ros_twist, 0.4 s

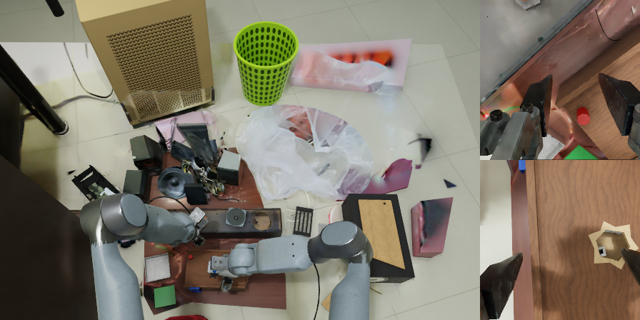R 327 86 116, 0 30 -95, 100 0 0, 90. L 460 186 162, 16 -6 -99, -61 -79 -5, 41. Camera 74 -16 1528, 48 3 -88, 2 -100 -2

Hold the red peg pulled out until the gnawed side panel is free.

right_twist: {linear: {x: 0.000, y: 0.000, z: 0.000}, angular: {x: 0.00, y: 0.00, z: 0.00}}
right_gripper: {position: 0.090}
left_twist: {linear: {x: -0.066, y: 0.044, z: -0.023}, angular: {x: 0.09, y: 0.17, z: -0.15}}
left_gripper: {position: 0.040}
